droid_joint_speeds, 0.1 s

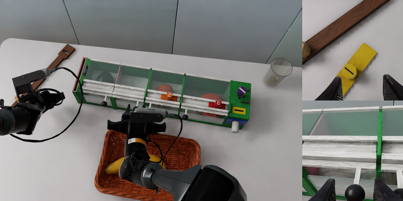R joints 65 130 -67 75 -50 -29, 365 53 93, 88 17 -44, 12 -98 -14, 36. L joints -2 104 -37 -73 -22 47, 370 358 66, 51 25 -82, 45 -89 1, 35. Camera 20 -35 939, 41 5 -91, 12 -99 0

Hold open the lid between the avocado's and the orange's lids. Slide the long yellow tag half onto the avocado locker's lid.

[0.00, 0.00, 0.00, 0.00, 0.00, 0.00, 0.63, 0.00, 0.02, -0.04, -0.14, -0.02, 0.13, 0.64]
